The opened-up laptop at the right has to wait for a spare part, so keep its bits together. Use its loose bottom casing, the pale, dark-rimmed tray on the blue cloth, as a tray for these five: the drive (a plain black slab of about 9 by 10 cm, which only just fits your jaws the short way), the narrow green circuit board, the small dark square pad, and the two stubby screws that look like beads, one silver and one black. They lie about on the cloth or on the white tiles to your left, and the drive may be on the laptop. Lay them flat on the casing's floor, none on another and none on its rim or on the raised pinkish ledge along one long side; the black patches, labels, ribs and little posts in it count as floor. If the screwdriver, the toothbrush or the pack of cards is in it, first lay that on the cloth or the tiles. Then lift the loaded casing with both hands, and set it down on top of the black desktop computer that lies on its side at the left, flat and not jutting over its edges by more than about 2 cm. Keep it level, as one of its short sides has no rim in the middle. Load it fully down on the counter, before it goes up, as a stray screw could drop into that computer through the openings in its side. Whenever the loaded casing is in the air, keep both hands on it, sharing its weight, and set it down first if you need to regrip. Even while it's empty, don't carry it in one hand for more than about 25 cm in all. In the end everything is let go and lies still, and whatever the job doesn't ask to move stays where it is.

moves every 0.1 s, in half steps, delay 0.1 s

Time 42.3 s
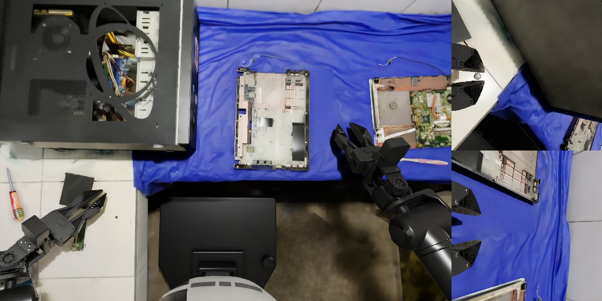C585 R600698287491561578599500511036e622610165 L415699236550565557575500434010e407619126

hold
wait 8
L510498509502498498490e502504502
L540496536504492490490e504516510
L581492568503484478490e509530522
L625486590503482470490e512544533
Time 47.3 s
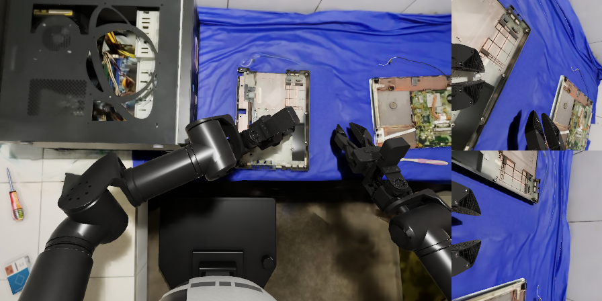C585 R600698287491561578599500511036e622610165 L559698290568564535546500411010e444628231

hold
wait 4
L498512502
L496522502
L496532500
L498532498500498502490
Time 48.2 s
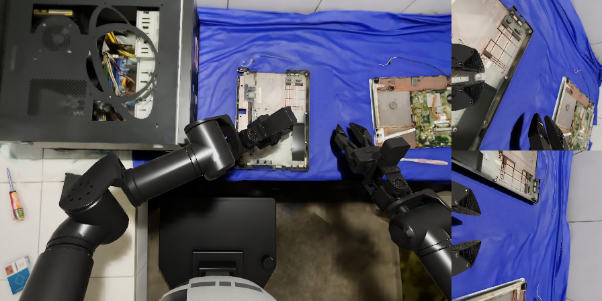C585 R600698287491561578599500511036e622610165 L558701291568564535546500411010e444628230

L498532500
L500520498
L500516498
L502512498
L502512498
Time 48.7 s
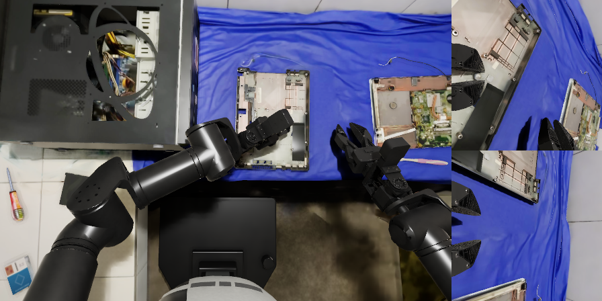C585 R600698287491561578599500511036e622610165 L557706291567565536547501412010e446629229

L502508498
L504504498500500500514
L504502496500500500510
L504500496500500498508e498494506
Le498494508
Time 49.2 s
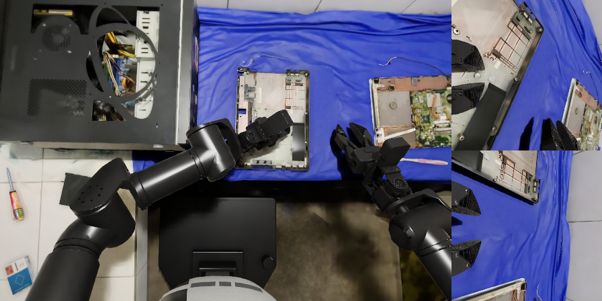C585 R600698287491561578599500511036e622610165 L558708291568564536547500412018e447630229

L496500502
L496500502
hold
L502486500
L502474500
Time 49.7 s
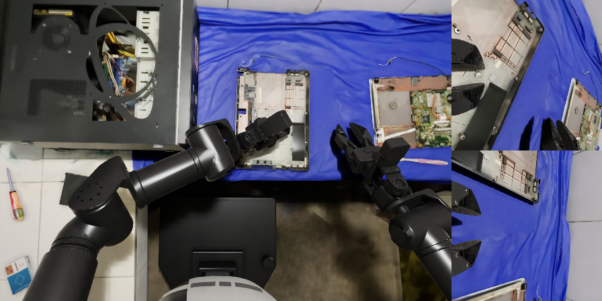C585 R600698287491561578599500511036e622610165 L557708291568564536547500412019e446629230

L502466502500500500505
L502464504500500500505
L502464504
L502466504
L500466504
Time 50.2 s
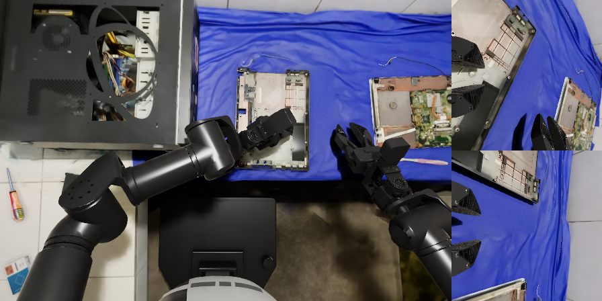C585 R600698287491561578599500511036e622610165 L558701290568565535546500411023e443627231

L500466502
L500476502
L502488502
L500496502
hold
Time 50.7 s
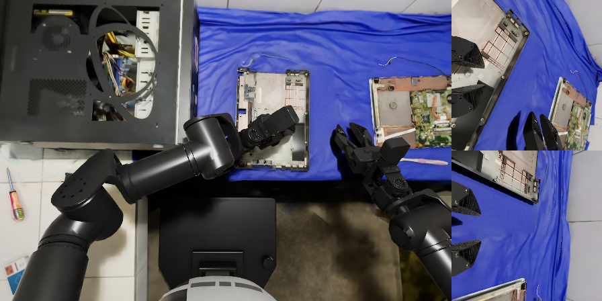C585 R600698287491561578599500511036e622610165 L558696291568564535546500411023e441626232

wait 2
L504496494498502498500e498504496
L511490469496506490500e487516485
L517480437491512480500e472534465
L514470413487516473500e459548446
L503454406486518469500e450554428
L485440405490520466500e440554415
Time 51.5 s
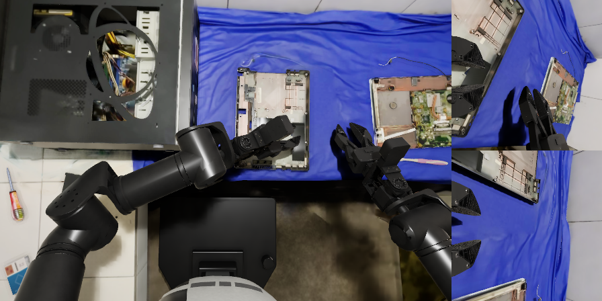C585 R600698287491561578599500511036e622610165 L560690278580556524536489407023e435632224

L462432410494518468500e433550401
L436432417499516474500e429542391
L416436422503516480500e428530385
L402446427507516486500e428518387
L398458431510514494500e433504395
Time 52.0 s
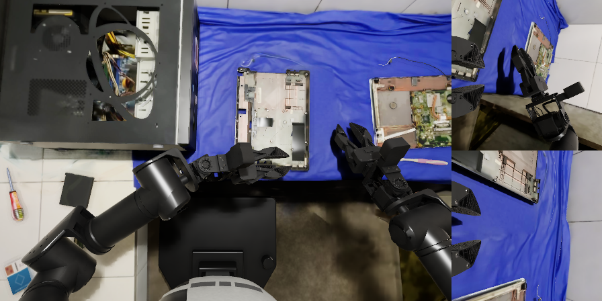C585 R600698287491561578599500511036e622610165 L547674255593537507515482403023e419642201

L405466435510512500500e441496407
L419474440510512504500e452490422
L438484453508510504500e463488442
L463490472504506502500e478492465
L483496489e491496484
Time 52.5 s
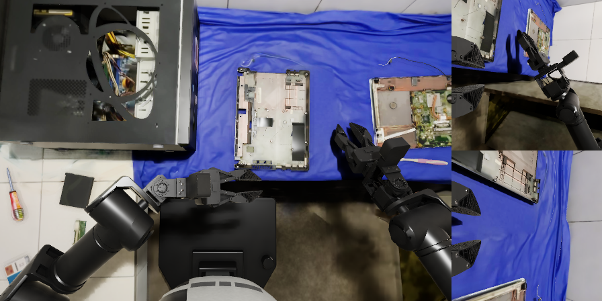C585 R600698287491561578599500511036e622610165 L528667241593537500504490401023e407642182

L496498498
hold
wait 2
L492504502e498498494
L471518511500496502500e489496483
L437540521500490502500e478488465
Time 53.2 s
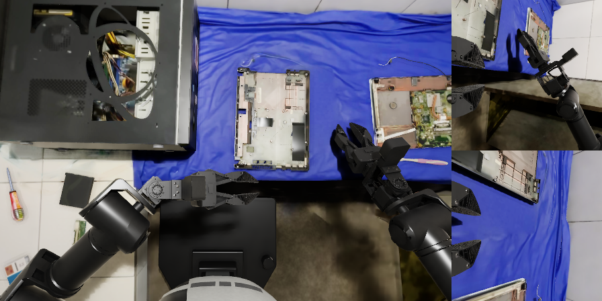C585 R600698287491561578599500511036e622610165 L525667240593536500503491400023e405641179

L401562523498488504500e469480447
L367582519498486510500e463472436
L338590510501486514500e456462428
L313592489501490518500e450450426
L292592468503494522500e448440426
